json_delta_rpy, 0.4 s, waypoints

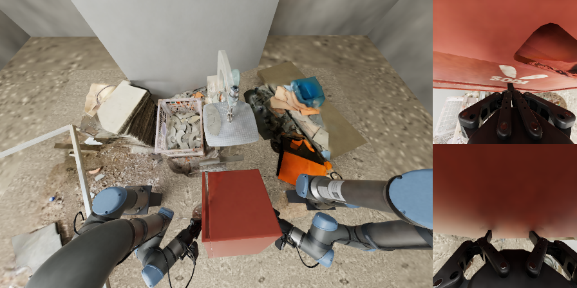R -79 -177 -287, 51 67 -54, 70 5 71, 88. L -107 141 -280, 54 -61 -59, -76 -4 -65, 1. Camera -10 73 553, 39 -1 -92, -2 -100 1

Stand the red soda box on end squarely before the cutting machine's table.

{"right": {"position": {"x": 51.1, "y": 1.8, "z": -22.3}, "rotation": {"roll": 1.1, "pitch": -16.8, "yaw": 0.3}}, "left": {"position": {"x": 53.9, "y": -2.7, "z": -22.1}, "rotation": {"roll": -0.6, "pitch": 0.1, "yaw": 0.3}, "grip": 0.00}}
